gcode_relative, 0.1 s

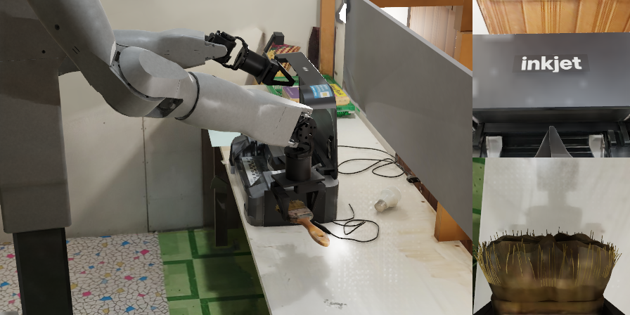R 578 -267 133, 1 0 -100, 99 12 1, 64. L 680 128 316, 87 -10 -48, -12 -99 -1, 0. Base. Camera 62 -1768 930, 22 90 -39, 97 -24 0

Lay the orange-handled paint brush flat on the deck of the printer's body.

T1 G91 G1 X-1.5 Y-1.6 Z0.4 A-0.4 B0.5 C-1.3 S44.6
T2 G91 G1 X10.1 Y-2.0 Z13.3 A-0.2 B-0.5 C0.0 S0.0
